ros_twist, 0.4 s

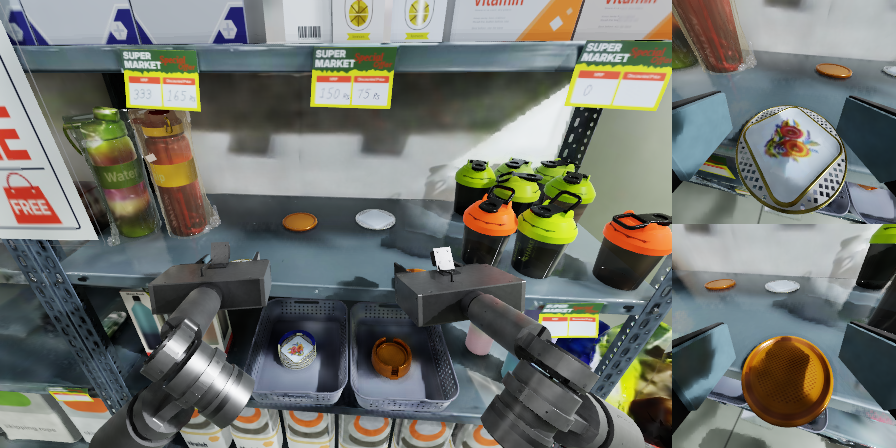R 504 -152 428, 92 17 -35, 18 -98 0, 82. L 530 189 425, 94 10 -33, 10 -99 -1, 81. Base. Camera 62 2 777, 87 0 -50, 0 -100 0

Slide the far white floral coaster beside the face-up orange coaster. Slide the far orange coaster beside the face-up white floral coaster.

right_twist: {linear: {x: 0.000, y: 0.000, z: 0.001}, angular: {x: 0.00, y: 0.00, z: 0.00}}
right_gripper: {position: 0.082}
left_twist: {linear: {x: 0.000, y: 0.000, z: 0.000}, angular: {x: 0.00, y: 0.00, z: 0.00}}
left_gripper: {position: 0.082}
cmd_vel: {linear: {x: 0.030, y: -0.003}, angular: {z: 0.001}}
